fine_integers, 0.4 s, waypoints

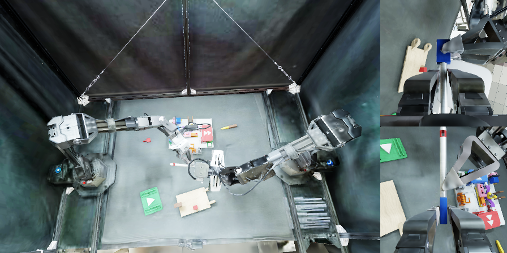R -33 -34 161, 37 56 -74, 93 -17 33, 11. L -24 5 171, -67 -56 -50, -38 -33 87, 9. Camera -269 8 1036, 44 -1 -90, -5 -100 -2
-3340,-3407,16109,-20277,-19017,-10463,1065,-2370,506,17106,19405,-8971,-5288,920

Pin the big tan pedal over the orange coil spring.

-3360,-3403,16181,-20293,-19069,-10486,0,-2345,504,17105,19405,-8971,-5288,2420
